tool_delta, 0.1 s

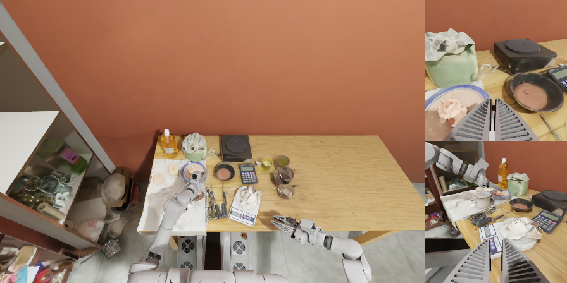R 325 1065 349, -71 47 52, 59 0 81, 19. L -58 1142 672, 28 53 80, 94 0 -33, 7. Camera 1241, 0 77 64, 100 0 0

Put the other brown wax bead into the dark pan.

R500500500500500500501 L529553533496500503497
